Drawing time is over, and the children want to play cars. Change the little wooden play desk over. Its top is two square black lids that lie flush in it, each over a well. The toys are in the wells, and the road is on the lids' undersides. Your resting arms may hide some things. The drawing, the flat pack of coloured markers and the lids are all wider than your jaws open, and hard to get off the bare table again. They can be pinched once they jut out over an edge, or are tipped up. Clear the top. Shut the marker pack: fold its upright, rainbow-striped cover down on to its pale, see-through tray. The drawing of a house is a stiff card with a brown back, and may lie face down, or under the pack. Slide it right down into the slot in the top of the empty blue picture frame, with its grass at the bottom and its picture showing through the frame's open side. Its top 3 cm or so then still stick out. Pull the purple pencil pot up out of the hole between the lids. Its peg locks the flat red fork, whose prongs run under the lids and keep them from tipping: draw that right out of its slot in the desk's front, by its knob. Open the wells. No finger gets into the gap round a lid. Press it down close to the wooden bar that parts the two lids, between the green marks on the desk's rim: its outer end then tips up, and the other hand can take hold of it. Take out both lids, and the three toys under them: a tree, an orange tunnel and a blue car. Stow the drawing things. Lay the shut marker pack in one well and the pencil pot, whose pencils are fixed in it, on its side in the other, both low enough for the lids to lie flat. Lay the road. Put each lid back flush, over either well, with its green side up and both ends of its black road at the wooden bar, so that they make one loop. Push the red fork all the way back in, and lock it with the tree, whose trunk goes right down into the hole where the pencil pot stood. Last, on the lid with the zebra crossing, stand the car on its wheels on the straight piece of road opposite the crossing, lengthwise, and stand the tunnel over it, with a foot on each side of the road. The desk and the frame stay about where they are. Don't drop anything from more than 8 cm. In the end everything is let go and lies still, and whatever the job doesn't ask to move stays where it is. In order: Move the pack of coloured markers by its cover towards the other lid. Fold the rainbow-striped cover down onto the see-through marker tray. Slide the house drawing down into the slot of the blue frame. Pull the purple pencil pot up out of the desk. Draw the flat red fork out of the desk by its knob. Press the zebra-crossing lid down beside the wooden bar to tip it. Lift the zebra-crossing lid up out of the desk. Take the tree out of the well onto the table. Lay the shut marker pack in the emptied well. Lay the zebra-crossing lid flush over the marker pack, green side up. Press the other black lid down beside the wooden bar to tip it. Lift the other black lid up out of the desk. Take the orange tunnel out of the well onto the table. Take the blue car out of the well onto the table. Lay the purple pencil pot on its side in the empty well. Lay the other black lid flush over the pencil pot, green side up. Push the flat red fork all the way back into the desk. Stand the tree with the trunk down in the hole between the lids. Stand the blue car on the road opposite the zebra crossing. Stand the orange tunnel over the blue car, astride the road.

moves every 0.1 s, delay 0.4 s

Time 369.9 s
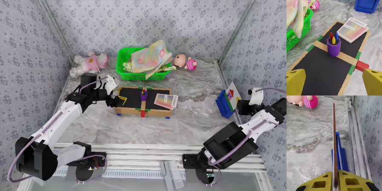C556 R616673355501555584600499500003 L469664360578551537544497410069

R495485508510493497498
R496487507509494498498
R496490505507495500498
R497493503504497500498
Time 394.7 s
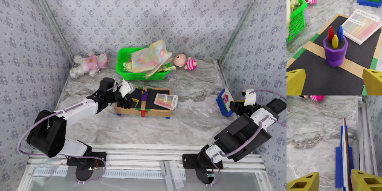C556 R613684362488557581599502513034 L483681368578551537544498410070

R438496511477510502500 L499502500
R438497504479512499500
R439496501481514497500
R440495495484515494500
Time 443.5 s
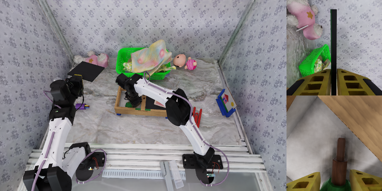C556 R478707376499598518566514426031 L414650377507523597512403522006

R509507497497500497469
R506505495497500497483
R504505495498499497484
R504504496498499497484
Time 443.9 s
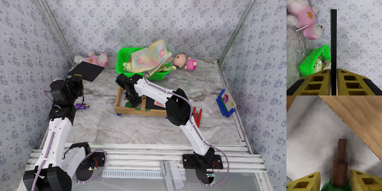C556 R478707376499598518566514426025 L414650377507523597512403522006

R504504495498499497490
R504504496498499497490
R504504496498499497490
R504504496498499497490
R504504496498499497490
R504504496498499497490
R504504496498499497490
R504504496498499497490
R503500497499499497490
R502496497499499497490
R501480498
R501464498499500498490
R504447500503500502490
R504431503508500508490
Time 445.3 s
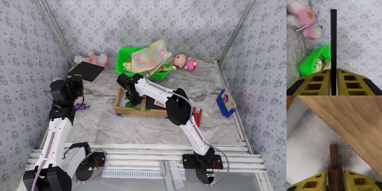C556 R479708376500599517565513425017 L414650377507523597512403522006

R520427509510502510490
R539420514510504509490
R560419517509506507490
R574427519508508504490
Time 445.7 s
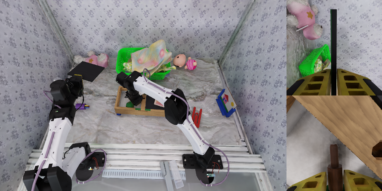C556 R481706376505599512566506425017 L414650377507523597512403522006

R587436514507510498490
R597440509506511495490
R582443501507508498490
R569446493507505501490
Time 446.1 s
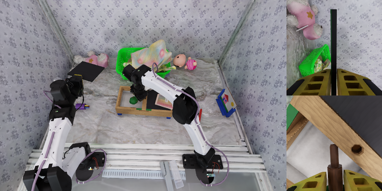C556 R488695378497599513564512424017 L414650377507523597512403522006

R563449486507503502490
R563452483507504502490
R560463496507505502490
R552474509507505502490
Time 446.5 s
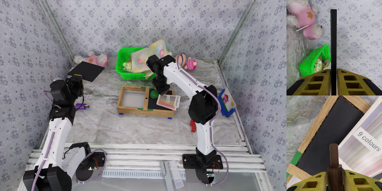C556 R521686380508599509552503415017 L414650377507523597512403522006

R544490531507505502490
R540502544506504502490
R539513553506504502490
R538516560507504502490
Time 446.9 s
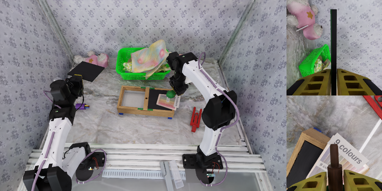C556 R543680375511599504544499410017 L414650377507523597512403522006

R540513560510503502490
R543510560513503502490
R547511555513503502490
R550513552512504502490
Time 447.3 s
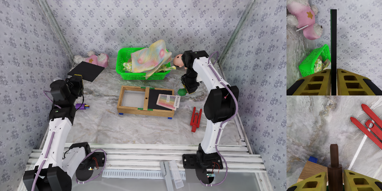C556 R561689383513599494535490407017 L414650377507523597512403522006

R546516548512503501490
R540518543513502501490
R522517536514500501490
R509514534515499500490
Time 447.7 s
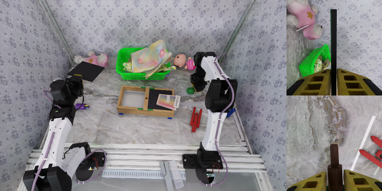C556 R579701393512599489528486405017 L414650377507523597512403522006

R499509530515498500490
R495507528513498500490
R495502528513498500490
R495500528513498500490
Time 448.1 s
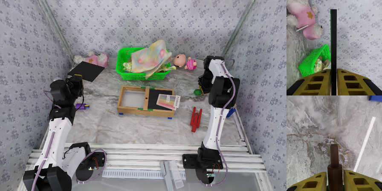C556 R594714397511599486523484404017 L414650377507523597512403522006

R495499527513498500490
R495499527513498500490
R495499527512498500490
R495499527512498501490
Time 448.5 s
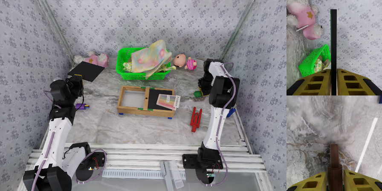C556 R594718397511599487523485404017 L414650377507523597512403522006

R495499527512498501490
R495499527512498500490
R495499527512499500490
R495499527512499501490
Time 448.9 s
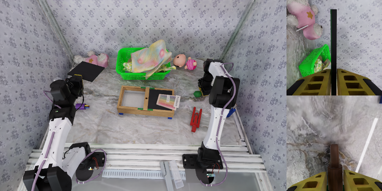C556 R594718397511599488523485404017 L414650377507523597512403522006

R495499527512499501490
R495499527512499500490
R496499520509499500540
R497500514506499500540
R499498507503500500540
R500493502501500500532
R498492505502500500526
R496492513505499500511
R495484518507499500500
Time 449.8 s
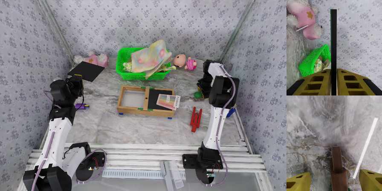C556 R594720397511598487523484404057 L414650377507523597512403522006

R493475519507499500500
R492459519508499500500
R491445518508499500500
R486441519512499504500
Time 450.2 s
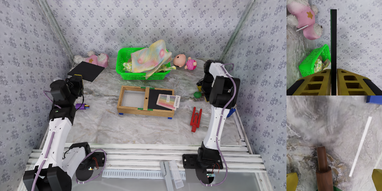C556 R595719393511598482522480405085 L414650377507523597512403522006

R480445519516499507500
R470459519524498515500
R463461524533497522500
R459457529543496525500
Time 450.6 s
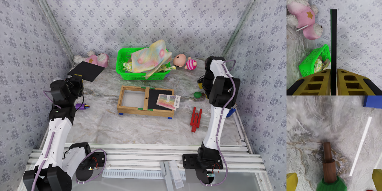C556 R595713396511598483522481404086 L414650377507523597512403522006

R459452542552495526500
R460448542556493526500
R460444541558490526500
R459439533559487525500
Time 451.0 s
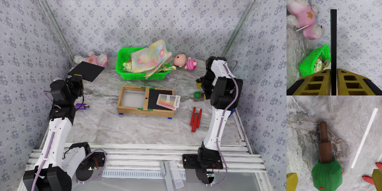C556 R588711393498599489524489404086 L414650377507523597512403522006

R458433527560484523500
R458428516561481521500
R457424507562479520500
R457424493562477518500
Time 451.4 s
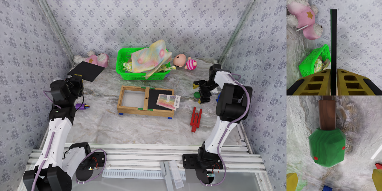C556 R578709390474595519523525406086 L414650377507523597512403522006

R457425482563475516500
R458428472562473513500
R459430465561472510500
R466434472555475506500
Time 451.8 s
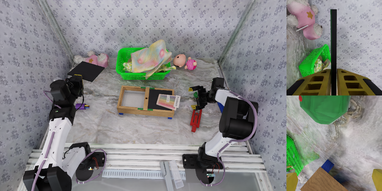C556 R566705382453575546522560423086 L414650377507523597512403522006

R472438478550478503500
R482442494541483500500
R489447502534487499500
R493451507529490498500
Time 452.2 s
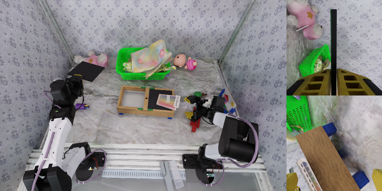C556 R554701365435548559520585452086 L414650377507523597512403522006

R495456507525492498500
R495459506523493498500
R495461506522493498500
R496465506520494498500
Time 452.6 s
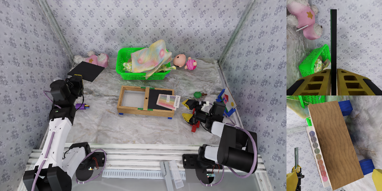C556 R550696360428534560520593471086 L414650377507523597512403522006

R497473505515495498500
R499481505511497498500
R500486506508499498500
R501491505506500498500
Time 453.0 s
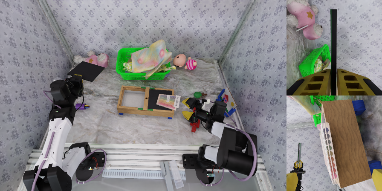C556 R549691360426529560521596481086 L414650377507523597512403522006

R501496504503500499500
R501498503
R501500502
R501502500
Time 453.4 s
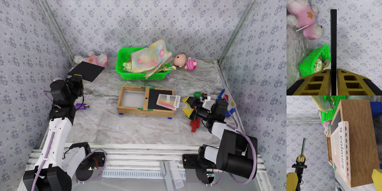C556 R548686360424524560523597491086 L414650377507523597512403522006

R501503500
R500503499
R500503499
R500503499
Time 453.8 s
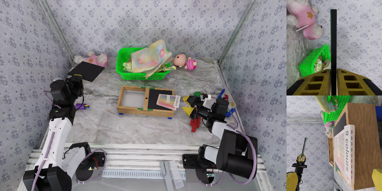C556 R549684361424522561524597494086 L414650377507523597512403522006

R500503499
R500503499
R500503499
R500503499
R500503499
R500503499
R500502500
R500502500
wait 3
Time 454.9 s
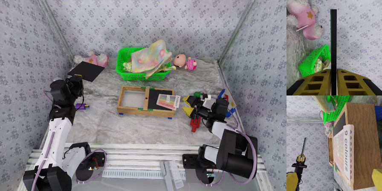C556 R549684361424523561524597494086 L414650377507523597512403522006

hold
R496501502
R492502504
R487503508
R485503511
R488503513502504499500
R492502513502505499500
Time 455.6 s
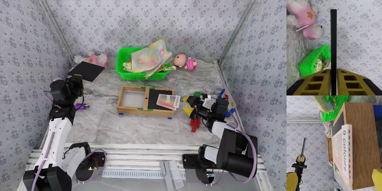C556 R548685361424523560523597492086 L414650377507523597512403522006

R494501512502505499500
R495501511502505499500
R495501510502505500500
R497499509502505500500
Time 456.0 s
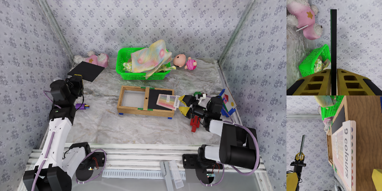C556 R543686363421523557523597492086 L414650377507523597512403522006

R497499509502505500500
R497499509502505499500
R498500508502504499500
R500499507502505500500
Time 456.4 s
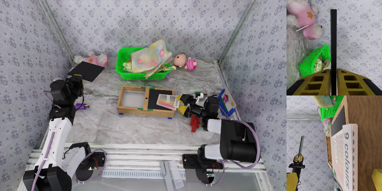C556 R541687365422524557524597492086 L414650377507523597512403522006

R502497507502505500500
R501496506502504500500
R501497505502504500500
R501497505502503500500
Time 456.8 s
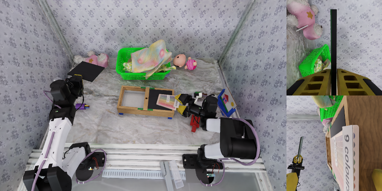C556 R539688366422524558524597492086 L414650377507523597512403522006

R501498504502503500500
R501500502
hold
R500502499
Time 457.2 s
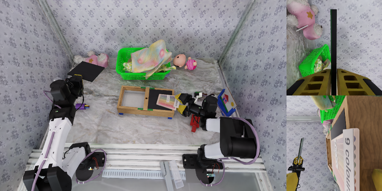C556 R539688367423523559523597492086 L414650377507523597512403522006

R500503498
R500502498
R500502498
hold
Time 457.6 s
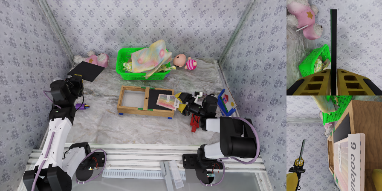C556 R540687368424522561523597494086 L414650377507523597512403522006

hold
R500500500500500499460
R500500500500500499460
R500500500500500499460
R500500500500500500460
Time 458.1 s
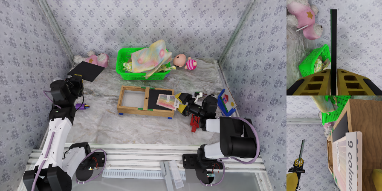C556 R540687367424522561523597493086 L414650377507523597512403522006

R500499500500499500464
R500499500500499500485
R500499500500499500490
R500499500500499500490
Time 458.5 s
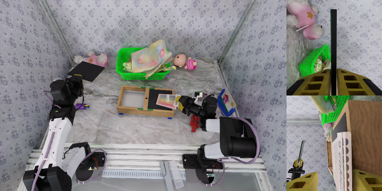C556 R540687367424523561523597492026 L414650377507523597512403522006

R500499500500499500490
hold
hold
hold
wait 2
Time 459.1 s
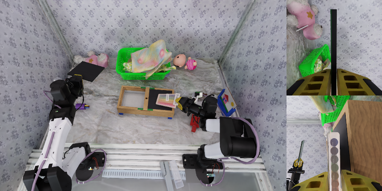C556 R540688367425523561524597493011 L414650377507523597512403522006

hold
hold
R499492499
R499485498
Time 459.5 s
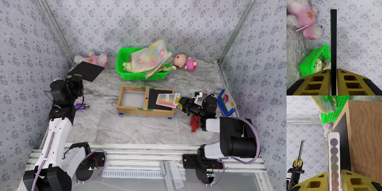C556 R540687367424523561524597493011 L414650377507523597512403522006

R498469500
R497455503
R483453516501498496490
R470462524497497493490
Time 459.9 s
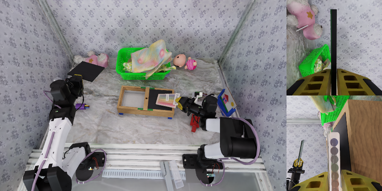C556 R540687367424524561524597491011 L414650377507523597512403522006

R452480531493497488490
R446494535491500483490
R441505532491502479490
R440506528494502477490
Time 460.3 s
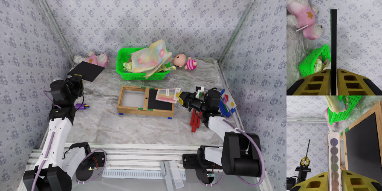C556 R536673369422524558525597494011 L414650377507523597512403522006

R440506518498502475490
R440506512500501474490
R444511504502501475490
R449516501504501476490
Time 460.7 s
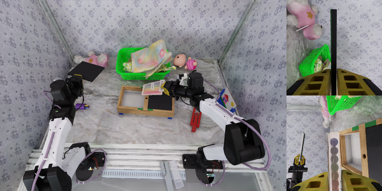C556 R514667377421539547539592490011 L414650377507523597512403522006

R470525503504503481490
R486529508504505487490
R499521513505506492490
R502511516506507496490
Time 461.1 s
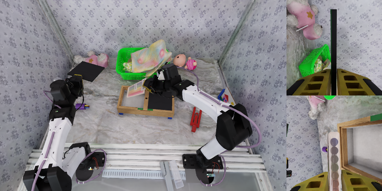C556 R490668376428557539559580492011 L414650377507523597512403522006

R502506515505505498490
R501505513505505499490
R500505512504504499490
R500505512504504499490
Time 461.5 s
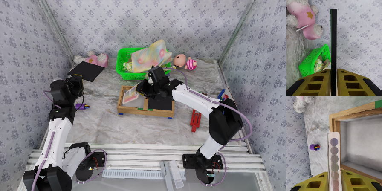C556 R484674374435566537569572493011 L414650377507523597512403522006

R499504511504503500490
R498501509504502501490
R498498506503501502490
R498496504503501502490
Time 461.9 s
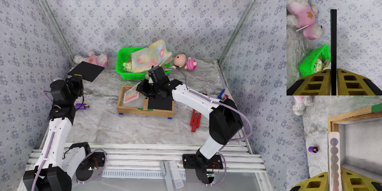C556 R484675375437567539570571492011 L414650377507523597512403522006

R498496502
hold
hold
hold
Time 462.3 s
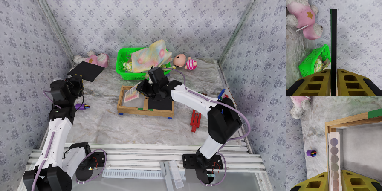C556 R484676377438566542571570493011 L414650377507523597512403522006

hold
R499504499
R498509499
R496519499
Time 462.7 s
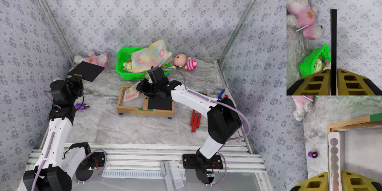C556 R484676378438565543570571493011 L414650377507523597512403522006

R494524499
R494522500
R493519501
R493512502
R493511502
R494510501
